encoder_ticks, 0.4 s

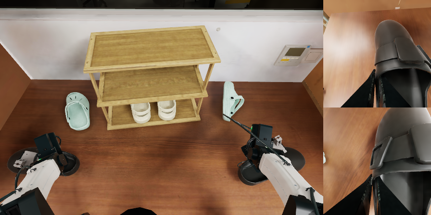R joints -13 80 40 -25 19 50, 280 -367 68, 32 -42 -85, -90 -42 -13, 9. L joints 30 79 35 -17 -35 -45, 202 473 73, 6 68 -73, 99 -10 -1, 6. Camera -11 9 786, 59 1 -80, 2 -100 0
1898,2955,2500,1768,2269,2612,9,2391,2944,2441,1852,1650,1541,6

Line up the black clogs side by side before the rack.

1898,2937,2533,1758,2285,2618,0,2389,2928,2469,1856,1645,1534,0
